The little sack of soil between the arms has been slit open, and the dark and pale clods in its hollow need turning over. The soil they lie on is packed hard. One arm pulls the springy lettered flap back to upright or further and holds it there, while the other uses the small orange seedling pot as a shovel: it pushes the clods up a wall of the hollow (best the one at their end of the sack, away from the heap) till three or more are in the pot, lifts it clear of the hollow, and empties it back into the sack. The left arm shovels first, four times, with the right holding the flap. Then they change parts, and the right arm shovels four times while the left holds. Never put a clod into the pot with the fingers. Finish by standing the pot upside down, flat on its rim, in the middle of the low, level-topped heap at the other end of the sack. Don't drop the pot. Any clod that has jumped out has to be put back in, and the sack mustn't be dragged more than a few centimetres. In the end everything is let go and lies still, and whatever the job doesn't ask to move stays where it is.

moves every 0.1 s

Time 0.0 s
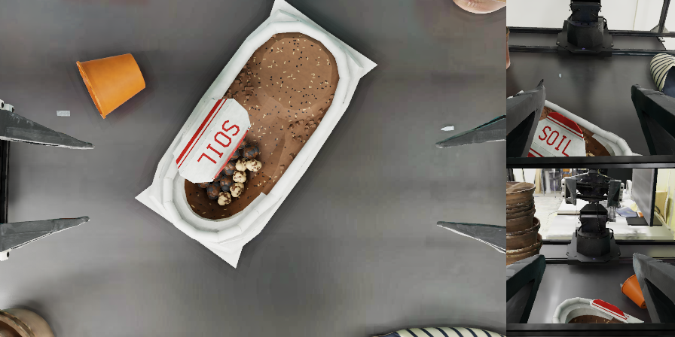C589 R543635250401489500500499600064 L458644250600507499499496400064

R493508504503502493471 L508508507500497508500
R487515508505503485471 L516516515500495515500
R482517511506504481483 L520518521500493519500
R481513514507505481500 L520516524500492519500
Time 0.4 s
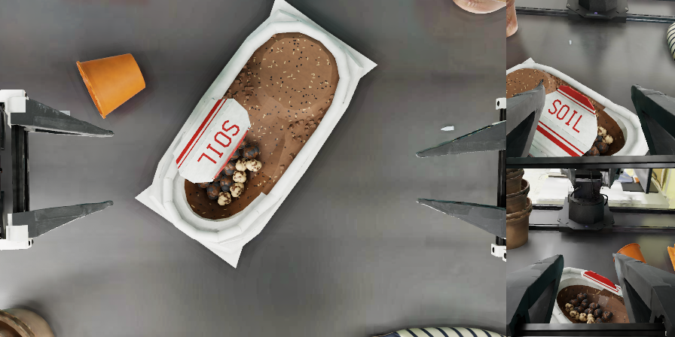C589 R539642252400507502502493600036 L463652254596526504505495400064

R480513515507504480500 L518516525500492520500
R480512516507504480500 L516516525499492520500
R481512516506503480500 L513517526499493520500
R481511516505502480500 L512517526498493519500
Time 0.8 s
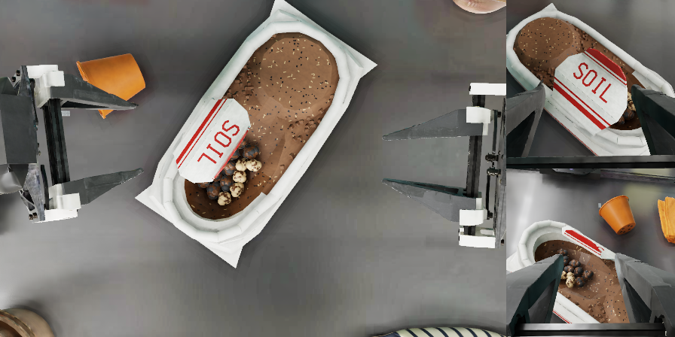C589 R532650257406534507502484599036 L467661263585552511515497401064

R481511516503500481500 L510516526497493519500
R480511516501498481500 L508516525496493519500
R480511516498496481500 L506516525495494519500
R480511515496495482500 L504516525495494518500
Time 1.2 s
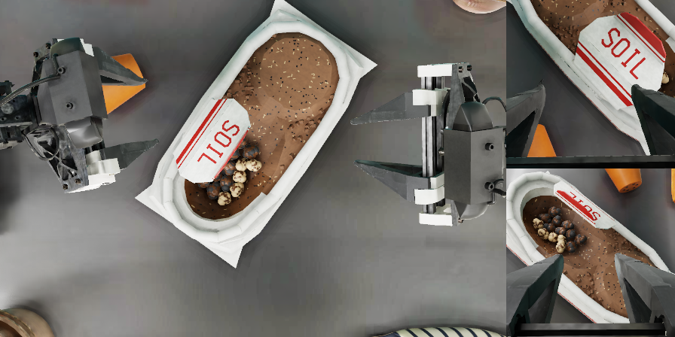C589 R526658262418558505492482598036 L469671271567573513524496403064

R479511514493492484500 L502516524494495518500
R478510515491490485500 L500516524494495519500
R479510514489488489500 L499514523493495518500
R479509513488487491500 L498514522492495518500
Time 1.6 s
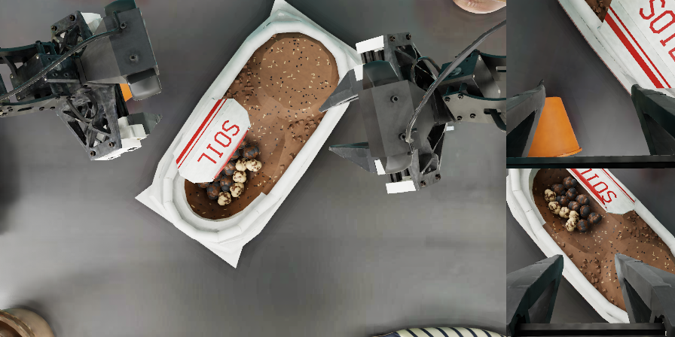C589 R520666266433573487475494597036 L468680278545589509531494405064

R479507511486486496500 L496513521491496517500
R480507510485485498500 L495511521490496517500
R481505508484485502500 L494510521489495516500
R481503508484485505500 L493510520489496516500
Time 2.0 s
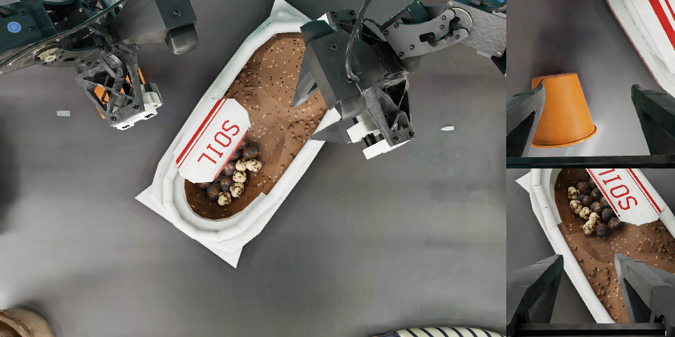C589 R514672268442572462457513589036 L465687284522597498538489408064

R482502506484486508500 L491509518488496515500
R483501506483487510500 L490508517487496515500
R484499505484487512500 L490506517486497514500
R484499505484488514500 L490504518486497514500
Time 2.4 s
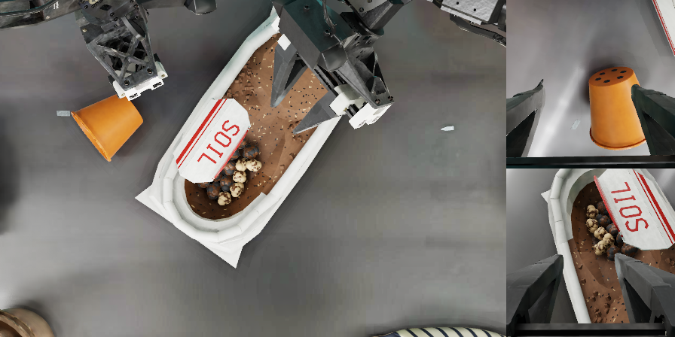C589 R508678269446557439441525577036 L460694290501598481545483412064

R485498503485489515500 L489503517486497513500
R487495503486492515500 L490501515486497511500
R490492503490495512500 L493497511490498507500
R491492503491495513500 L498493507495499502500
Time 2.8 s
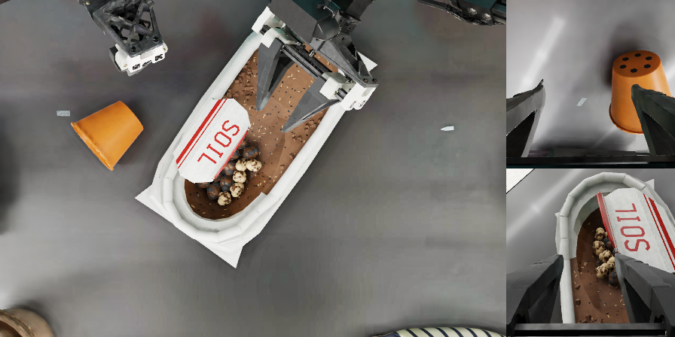C589 R505681269447540426430529566036 L456697293488593466551477417064

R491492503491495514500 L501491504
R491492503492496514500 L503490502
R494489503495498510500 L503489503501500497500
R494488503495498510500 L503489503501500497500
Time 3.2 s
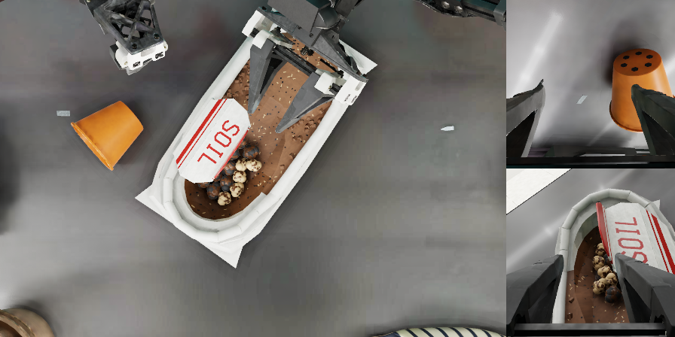C589 R503683269447527420425528559036 L456697294487593465552476418064

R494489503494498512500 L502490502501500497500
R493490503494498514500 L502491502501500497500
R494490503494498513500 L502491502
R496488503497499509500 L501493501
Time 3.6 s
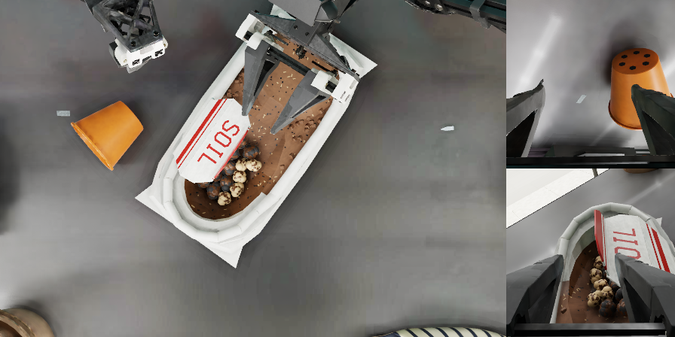C589 R501685269447516417421526555036 L456695294488593465551476418064

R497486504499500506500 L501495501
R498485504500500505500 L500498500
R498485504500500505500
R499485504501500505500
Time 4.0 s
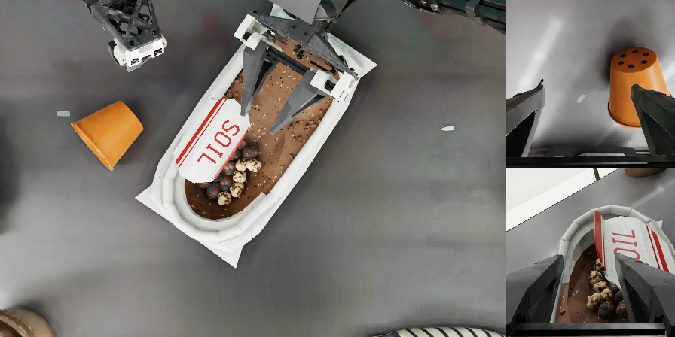C589 R501685269447514416420525554036 L457695294489593466551476417064

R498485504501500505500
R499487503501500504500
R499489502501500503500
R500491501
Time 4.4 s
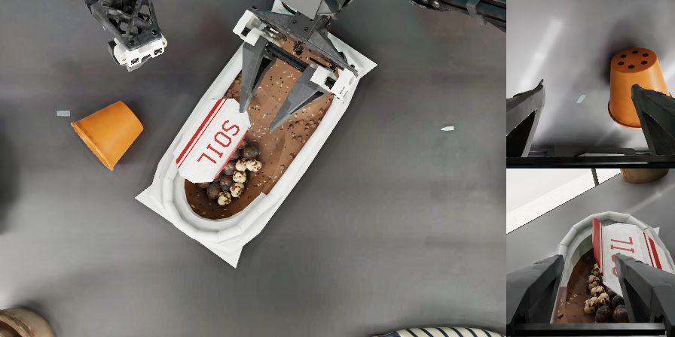C589 R500683270447513416419523555036 L457695294489593466551476417064

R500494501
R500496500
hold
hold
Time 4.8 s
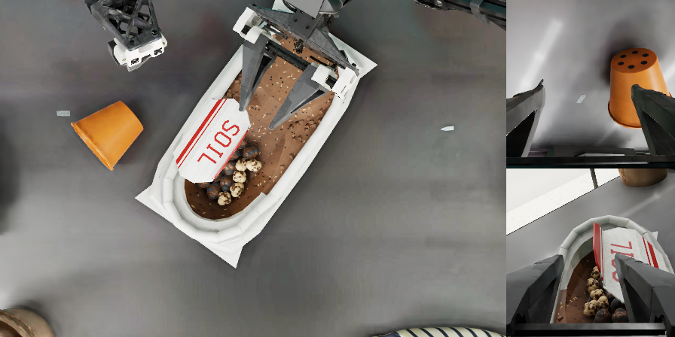C589 R500681270447513416419522555036 L457695294489593466551476417064

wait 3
L499506486501495500500
L499511472502490500500
L501511469503489500500
L502513464503490500500
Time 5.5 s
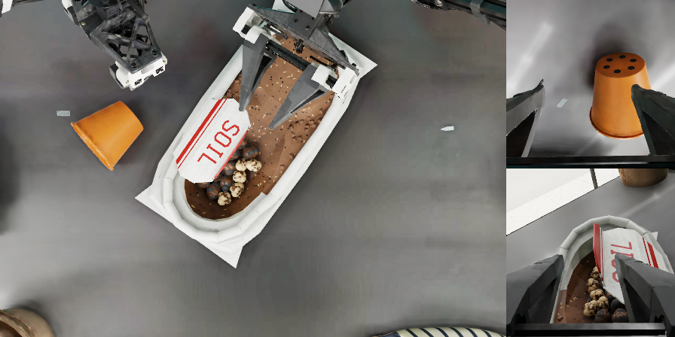C589 R500681270447513416419522555036 L456698287493594468560478423064

L501515462503488501500
L500513466502489500500
L500515476501495500500
L499519485
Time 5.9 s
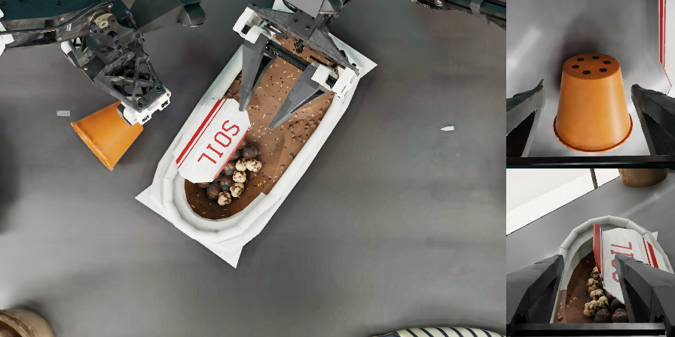C589 R500681270447513416419522555036 L456702277497595470568480429064

L499522490
L499524490
L499524490
L498523490
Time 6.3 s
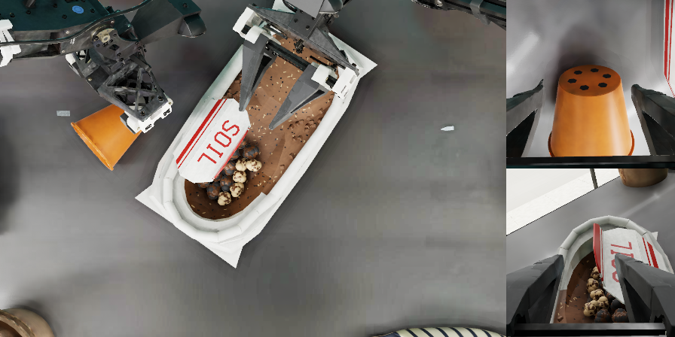C589 R500681270447513416419522555036 L456707276498596471568480430064

L498520491
L498518492
L497516492
L496515491
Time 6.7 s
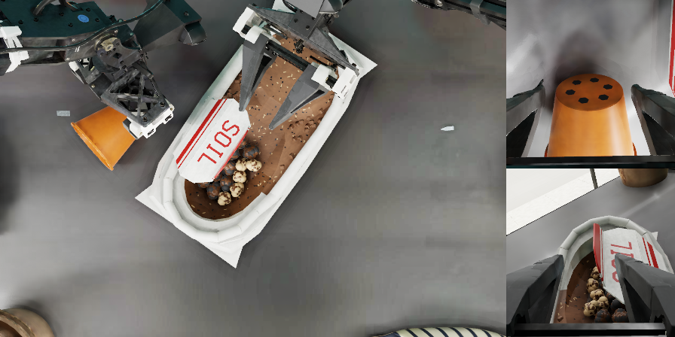C589 R500681270447513416419522555036 L456711274498596471569480430064

L495512492
L495511492
L495510492
L495510492
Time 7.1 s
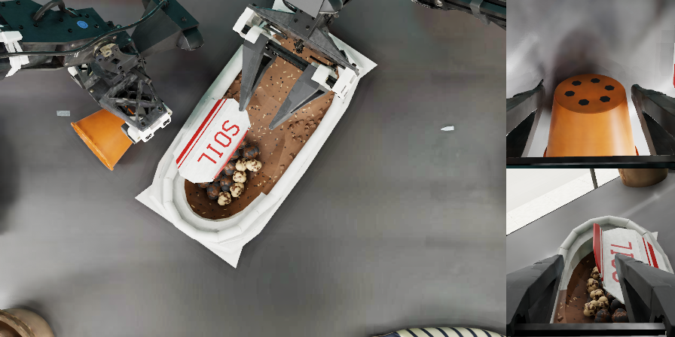C589 R500681270447513416419522555036 L455713273498596471569480430064

L495509492
L495509492
L495508493
L496508493
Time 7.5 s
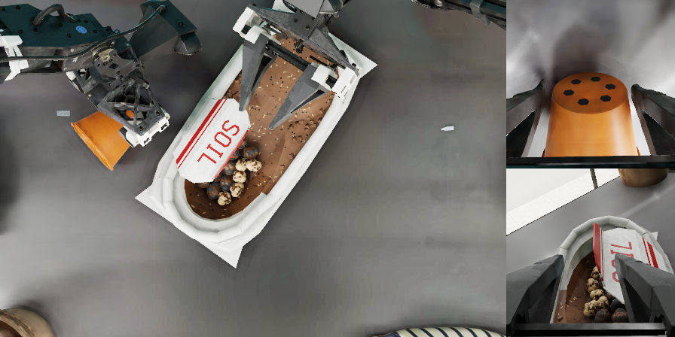C589 R500681270447513416419522555036 L454714272498596471569480430064

L497506494
L498506495
L498505495
L498505496
L498505496
L498505496
L498505496
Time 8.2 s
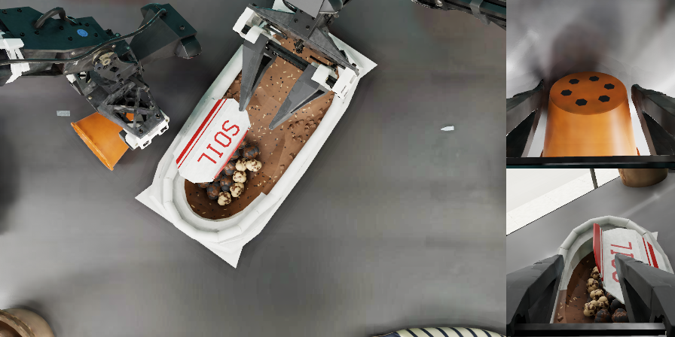C589 R500681270447513416419522555036 L454714271497595470568480430064

L498504498
L499502499
hold
hold
hold
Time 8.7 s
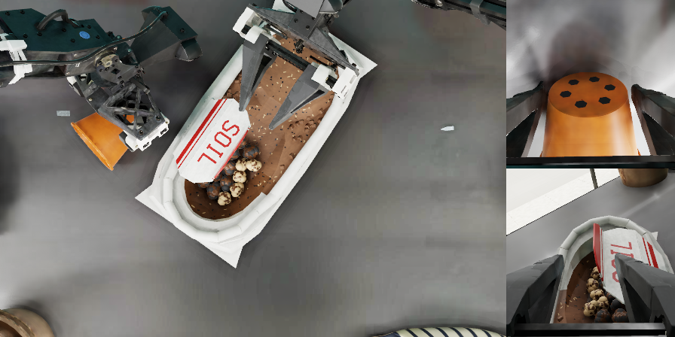C589 R500681270447513416419522555036 L454715270496595470568480429064

L499501500500499500460
L500500500500499500460
L500500500500500500460
L500500500500500500460
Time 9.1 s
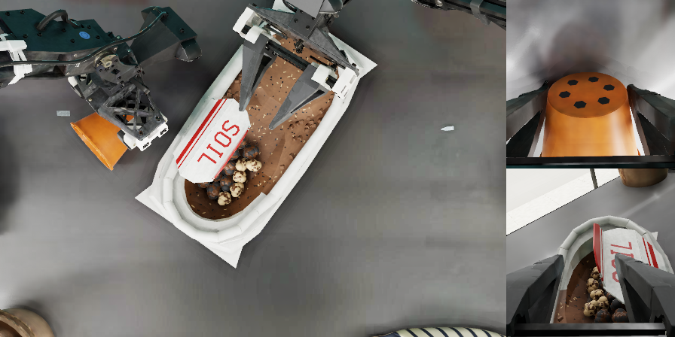C589 R500681270447513416419522555036 L454715270496595470568480430057

L501500500500500500460
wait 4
R495507492 L500491500
R490514484 L500482500
R486521477500501500500 L500474499501499500490
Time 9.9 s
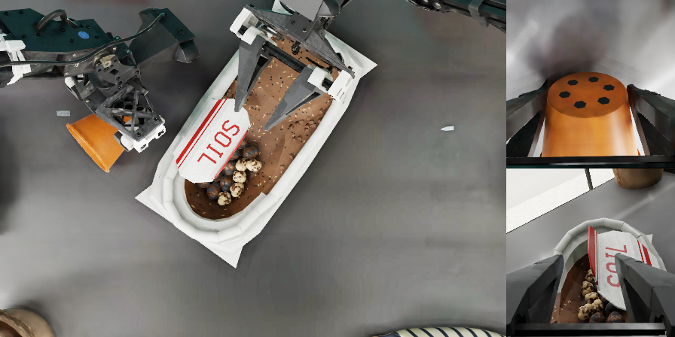C589 R498682269445513417420520556036 L452713269494595469569481430057

R485527471 L503469500502499498490
R489524475 L503468499503499497490
R492519480498499497500 L504468498503499497490
R496515488 L504468498503499498490
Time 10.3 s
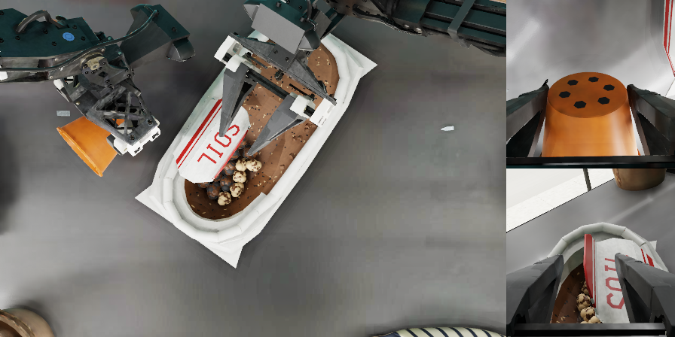C589 R494685262445513417420519556036 L452705268494595470570482431057

R498513493 L505468498503499498490
R499511497499500498487 L506469497503499498490
R498510497499499498487 L507468497503499498490
R498510497499499498470 L507469497503499498490
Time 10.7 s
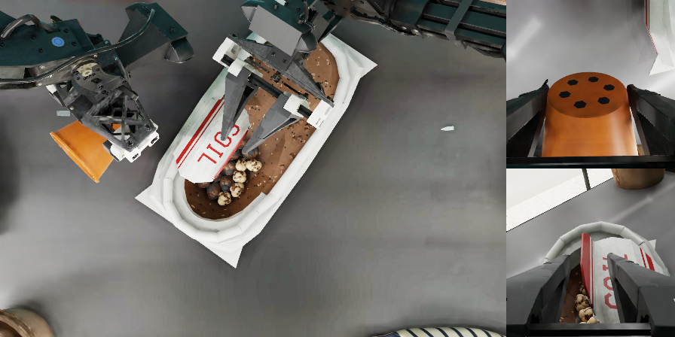C589 R493686262445513418420520557018 L453696266494596472571485432057

R498510497499499498477 L508468497503499498490
R499510497499499498490 L509468496503499497490
R499509496 L510469496503499497490
R500510496 L511469496503498498490
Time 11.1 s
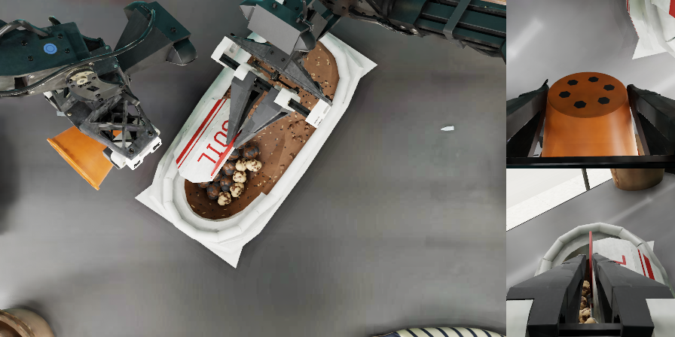C589 R493686262445513418420519557002 L455688264494596474572486432057

R500510496 L513469496503498498490
R498508498497499495500 L514470495503498498490
R496504499495499493500 L515470495503499498490
R493499501493499490500 L516471495503499498490
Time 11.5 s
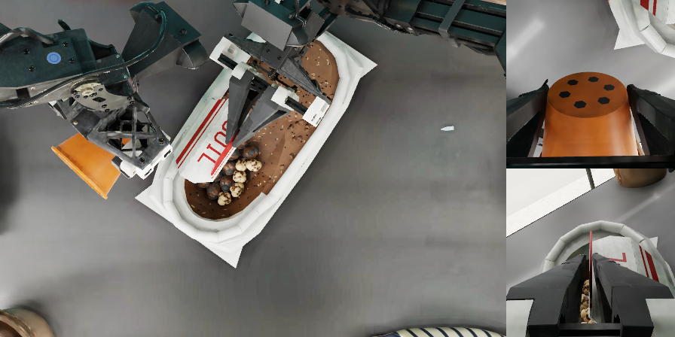C589 R492686262446512417421527555002 L459680262493597476574489434057

R491496503492500488500 L517472495503498497490
R489495505491500486500 L519475495504498498490
R487495506490499486500 L520478495503498499490
R485496507489499485500 L522481495503498499490
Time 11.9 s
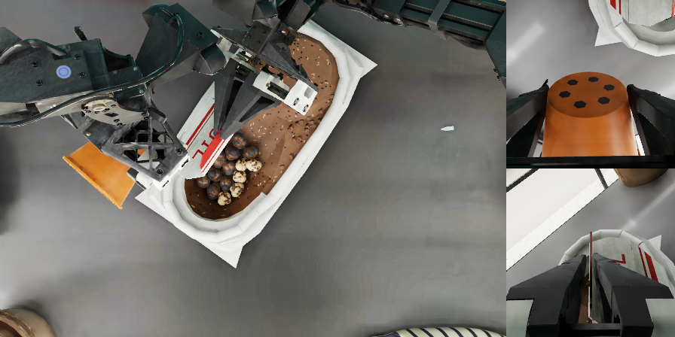C589 R489683265448511415428547550002 L465673260494598479575491435057

R485498508488499483500 L523482496503498499490
R484498508488499483500 L524485496504498499490
R483500508489499483500 L525487496504498500490
R483502509489499483500 L526490497504497500490
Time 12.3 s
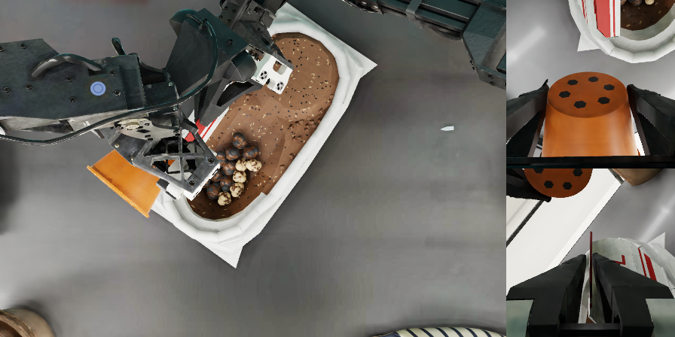C589 R483681269451509414441570541002 L472670258493598482577494437057

R483503509489499483500 L527492497503497499490
R484506509488499483500 L527495498503497498490
R484507509488499483500 L527498500504498499490
R484509509489499484500 L526502502504498499490
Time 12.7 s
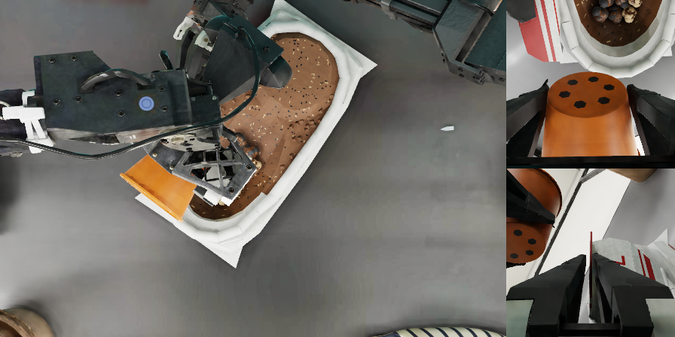C589 R477681273453506412459587528002 L481671257492599485579497439057

R484510509489499484500 L525504502504498499490
R485512508489499484500 L523507504503497498490
R486514508489499484500 L522509504503497498490
R488515506491499485500 L519509505503497498490
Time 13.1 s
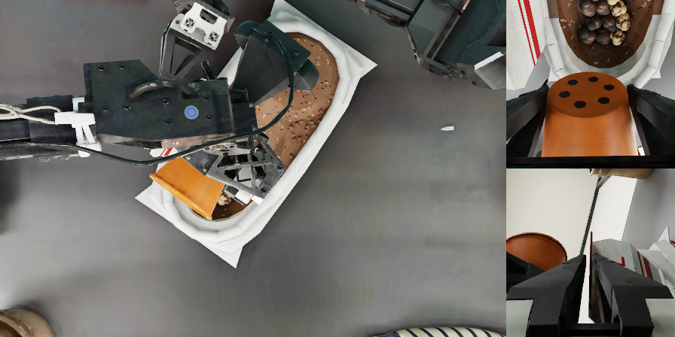C589 R471683277454502411478597514002 L488677257491599488581500441057

R491514504493499488500 L516508505503498498490
R493513503495499491500 L514505505503499498490
R496511501497499494500 L510500504502499498490
R498510500498499495500 L508498504502499497490
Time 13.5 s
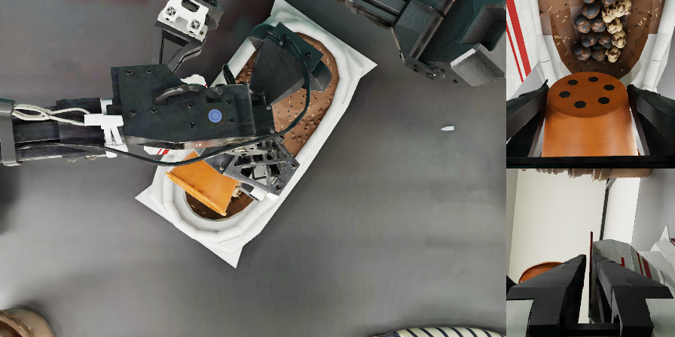C589 R469685279454500411488599507002 L491681258490599490581502442057

R498510499499499496500 L507498504501499497490
R498510499498499496500 L508499504501499497490
R498510499498499495500 L507500504
R498510499499499495500 L507499505502499498490
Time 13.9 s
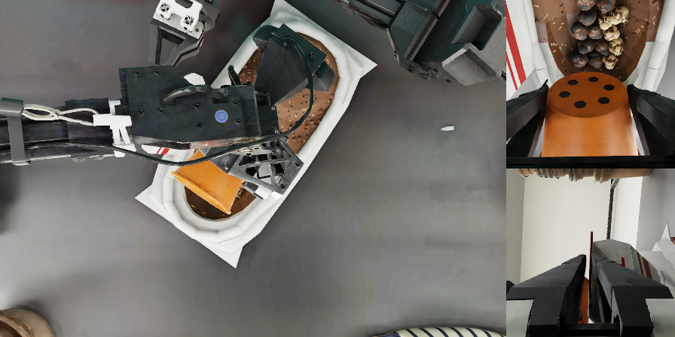C589 R468686279454499411493600503002 L492683258491599490581502442057

R499510499499499496500 L507498505502499498490
R499509498 L506496505502499498490
R500508497 L505493505501499497490
R501508497 L505492503501499497490
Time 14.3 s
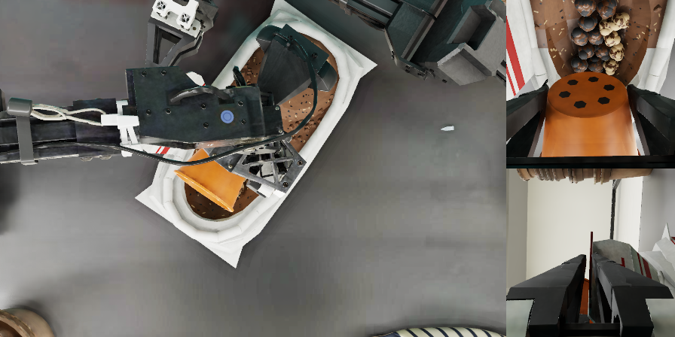C589 R467686280454499411495600501002 L492685259490599491582503442057

R501508497 L504492503501499497490
R501508497 L504492503501499497490
R501508497 L504492503501499497490
R501507497 L503491503
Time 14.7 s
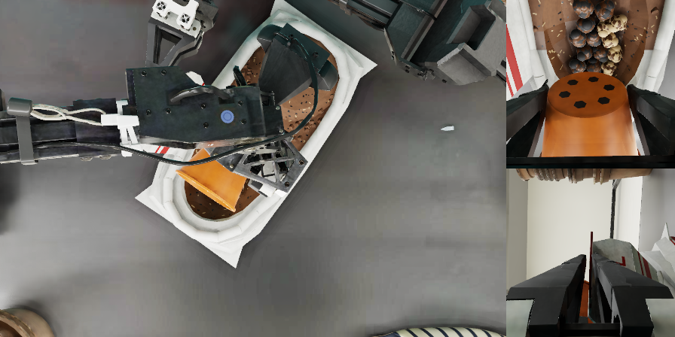C589 R467686280454499411495600501002 L493685259491599491582502443057

R501506497 L502493503
R501507497 L501494501
R501506497 L501495501
R501506497 L500495501
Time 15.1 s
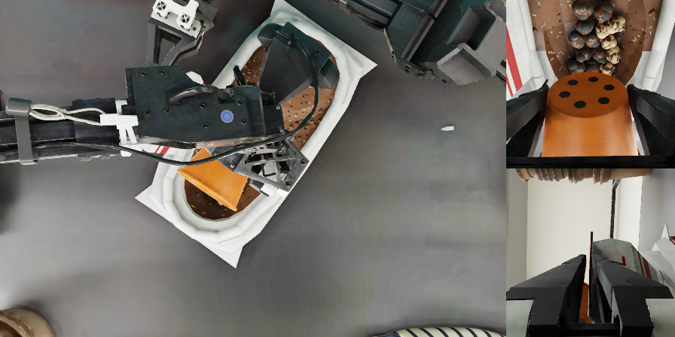C589 R467686280454499411496600501002 L493684259492599491582502443057

R501506497 L500496501
R501507497 L500497501
R501507497
R501506497
R501507497
R501506497
R501506497 L507504507506500496490
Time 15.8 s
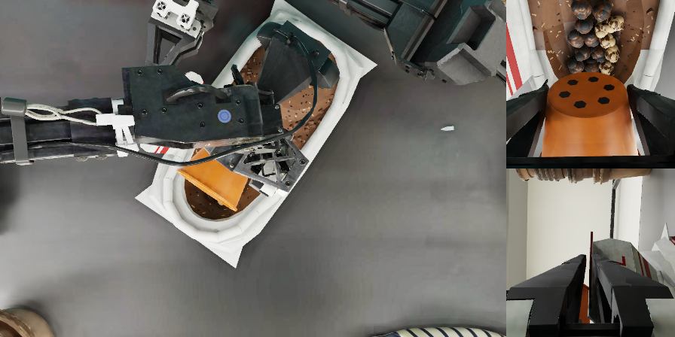C589 R467686280454499411496600501002 L494683260493600493582501443057

R501506497 L514509514513501491490
R501507497 L518512516517502488490
R501507497 L517515514518504488490
R501506497 L516516513518504488490
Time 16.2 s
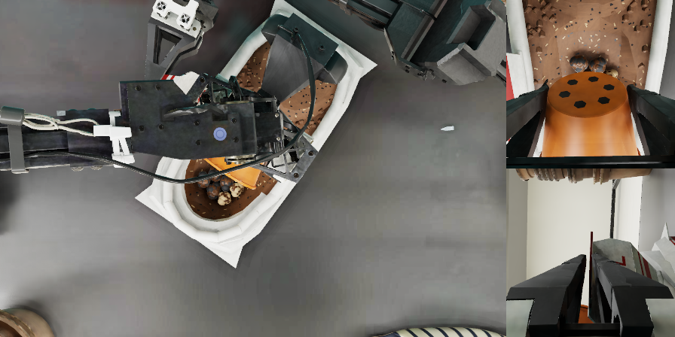C589 R467686280454499411496600501002 L500686267508599512582500443057

R501506497 L515514514518504488490
R501506497 L514513515518503488490
R501506497 L513511516518503488490
R501506497 L514516517516503490490
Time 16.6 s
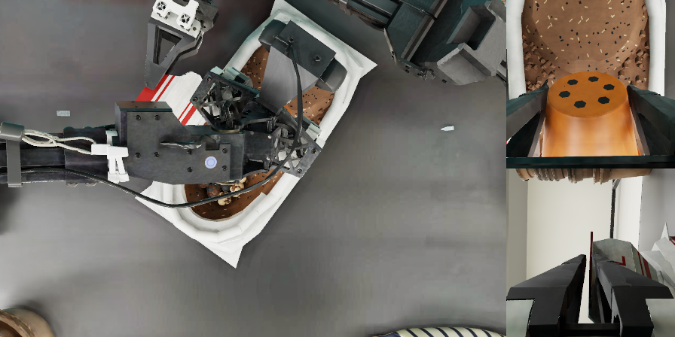C589 R467686280454499411496600501002 L506689274523592533582500442057

R501506497 L515520518514503492490
R501506497 L510524512509502496490
R501506497 L504530506505502501490
R501506497 L497532498500502505490
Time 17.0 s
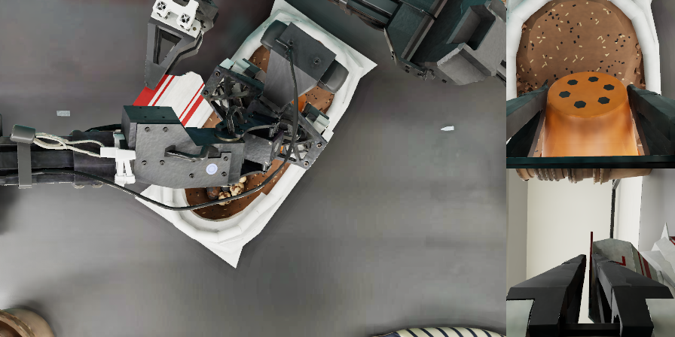C589 R467686280454499411496600501002 L510692278531586541581498441057

R501506497 L493532494498502506490
R501507497 L490530491495502508490
R501506497 L488529489494502509490
R501506497 L487527487493501510490
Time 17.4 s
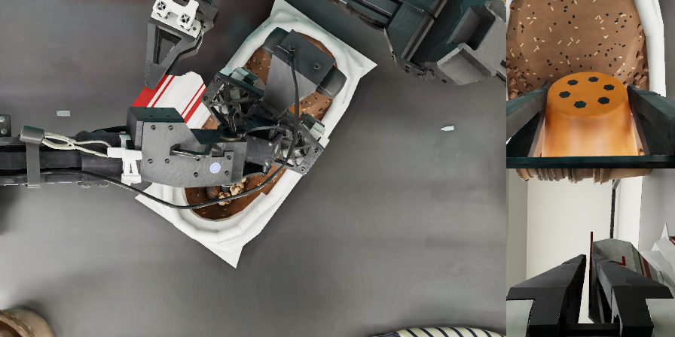C589 R467686280454499411496600501002 L508697275528589535580498441057

R501506497 L485526488492501510490
R501506497 L485526487491501511490
R501506497 L484526487490501512490
R501506497 L484526487489500512490
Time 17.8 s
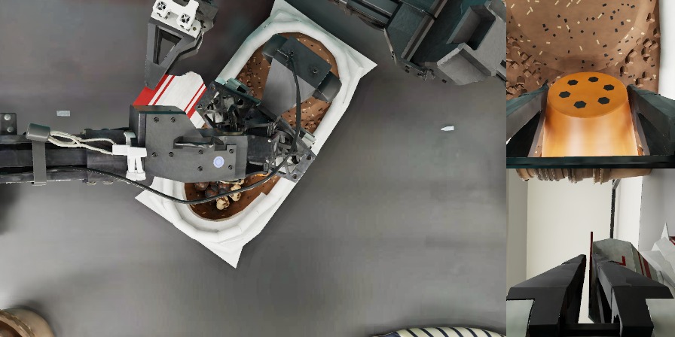C589 R467686280454499411496600501002 L504702270519595524580499440057

R501506497 L485525485488500512490
R501506497 L486523484488500512490
R501506497 L486522484488501512490
R501505497 L486520484488501511490
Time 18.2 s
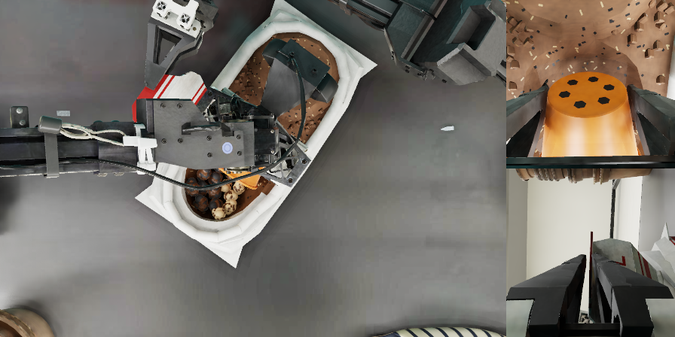C589 R467686280454499411496600501002 L500706265508599510580500440057

R501507497 L486519485488500511490
R501507497 L486517484488500511490
R501505497 L485517483488500512490
R501506497 L486514483488501512490
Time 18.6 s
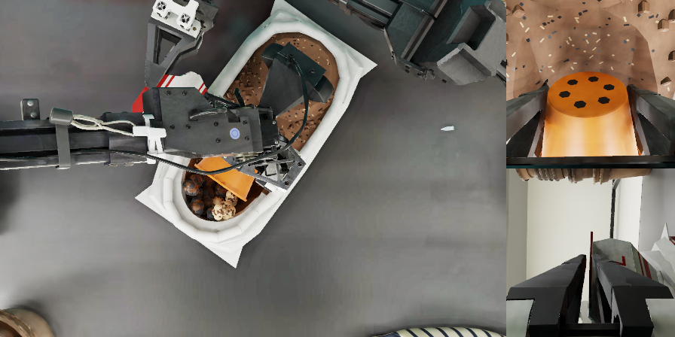C589 R467686280454499411496600501002 L496708261498600497581500441057

R501507497 L486513483488501512490
R501506497 L487511485488501512490
R501506497 L489510487487501511490
R501506497 L491509490487501512490
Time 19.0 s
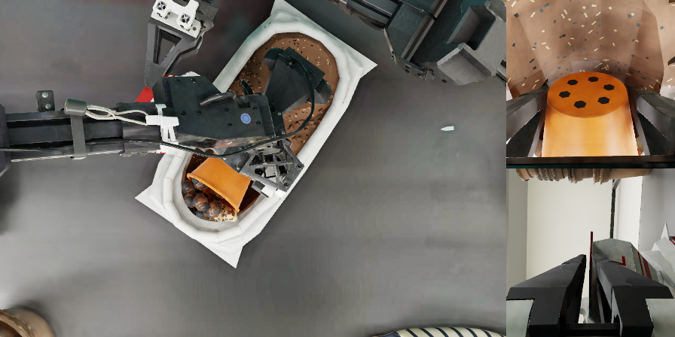C589 R467686280454499411496600501002 L494709257488598483580500441057

R501506497 L492508491487501512490
R501506497 L493506493487500512490
R501506497 L494504493487500511490
R501505497 L497499496487501511490
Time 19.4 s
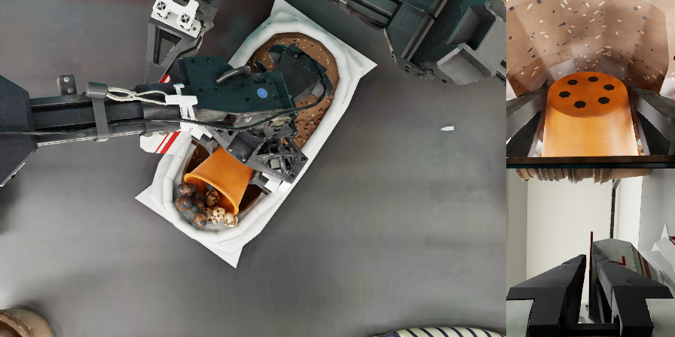C589 R467686280454499411496600501002 L493707256477593470581500441057

R501506497 L498495498487501511490
R501507497 L500483501491501509490
R501505497 L501474502494501506490
R501505497 L501463502497501503490
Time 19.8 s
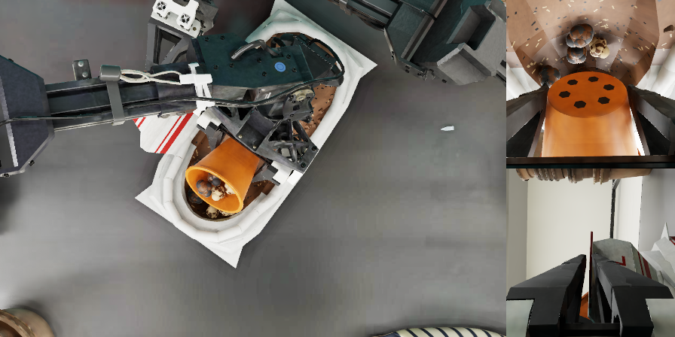C589 R467686280454499411496600501002 L494699257471588462580501440057

R501506497 L500457501
R501507497 L500469500
R501506497 L500481499
R501506497 L499493499
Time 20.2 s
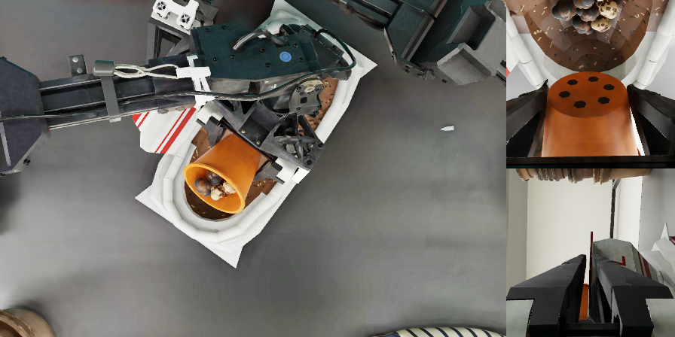C589 R467686280454499411496600501002 L494691257469587461580502440057

R501505497 L499497499
R501505497 L499497499
R501507497 L499497499
R501506497 L499498499
